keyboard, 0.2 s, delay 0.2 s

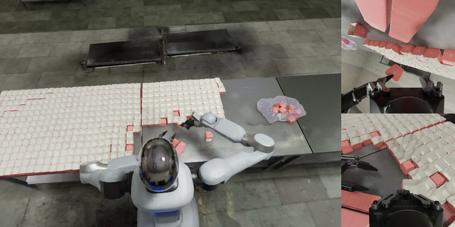R 71 1271 671, -59 76 27, 43 1 90, 2. L -1 1284 613, 57 24 79, -81 35 47, 79. Camera 1428, 0 85 52, 100 0 0

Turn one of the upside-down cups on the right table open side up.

R> d14 f6 w15 i1 q4 l2 x2 L> a1 r1 w1 k7 q3 l11
